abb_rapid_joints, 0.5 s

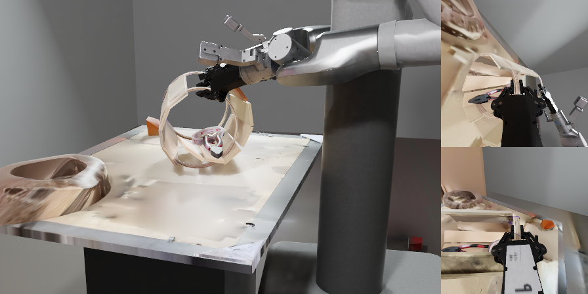R joints -28 18 -4 -115 6 12 7, 417 -189 221, 91 27 -32, 31 -95 10, 16. L joints 35 4 14 -118 -55 16 6, 362 56 213, 85 -40 -35, 8 -56 82, 14. Camera 78 1246 379, 19 -95 -24, -98 -20 0
T_ROB_R: MoveAbsJ [-28.2,18.1,-4.2,-114.6,6.0,12.2,7.2], vmax, fine, tool0;
T_ROB_R: g_MoveTo 15.6;
T_ROB_L: MoveAbsJ [34.8,4.2,14.4,-117.9,-55.5,16.5,6.3], vmax, fine, tool0;
T_ROB_L: g_MoveTo 14.1;

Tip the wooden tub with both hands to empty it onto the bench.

T_ROB_R: MoveAbsJ [-9.9,21.7,-7.2,-110.0,7.0,28.6,13.6], vmax, fine, tool0;
T_ROB_R: g_MoveTo 0.0;
T_ROB_L: MoveAbsJ [25.4,1.8,15.3,-115.8,-65.0,17.3,19.8], vmax, fine, tool0;
T_ROB_L: g_MoveTo 0.3;
